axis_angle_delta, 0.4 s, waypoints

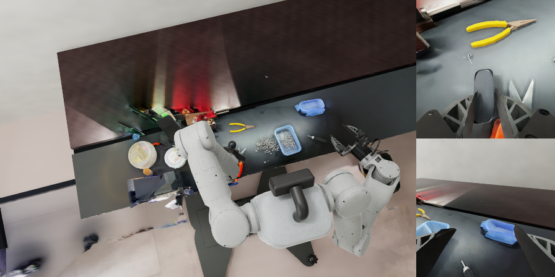R 255 -413 162, 90 34 -26, 35 -94 -2, 82. L 325 66 29, 48 -26 -84, -48 -88 0, 24. Camera 47 249 1413, 25 -6 -97, -25 -97 0

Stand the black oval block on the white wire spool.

left position: 1.3 6.3 6.3; rotation: -0.23 -0.17 0.96 0.2; gripper: 1.3
